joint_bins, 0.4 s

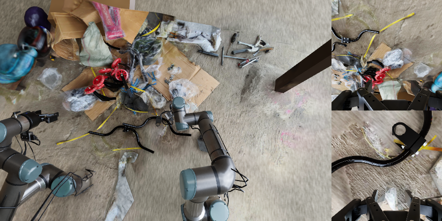R joints 107 -60 97 -127 -90 66, 558 -143 35, 0 0 -100, 75 66 0, 65. L joints 73 -126 111 -103 -81 -16, 377 515 430, 50 1 -87, -2 100 0, 88. Camera 228 -118 1344, 26 4 -96, 14 -99 0

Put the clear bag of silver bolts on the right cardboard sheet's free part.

128 128 129 126 127 128 73 128 128 128 128 128 128 255
